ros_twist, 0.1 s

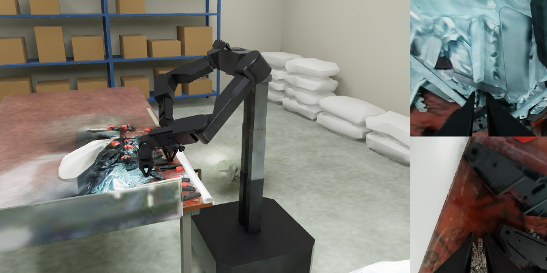R 462 -55 16, 7 4 -100, 90 43 8, 15. L 615 90 18, -1 -10 -99, -14 -98 10, 14. Base. Camera 855 1685 796, -30 -89 -34, -95 32 0

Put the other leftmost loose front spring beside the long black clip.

right_twist: {linear: {x: -0.006, y: -0.017, z: -0.008}, angular: {x: -0.06, y: -0.01, z: 0.11}}
right_gripper: {position: 0.015}
left_twist: {linear: {x: 0.008, y: 0.020, z: -0.001}, angular: {x: 0.03, y: -0.01, z: 0.03}}
left_gripper: {position: 0.015}
cmd_vel: {linear: {x: 0.000, y: 0.000}, angular: {z: 0.00}}
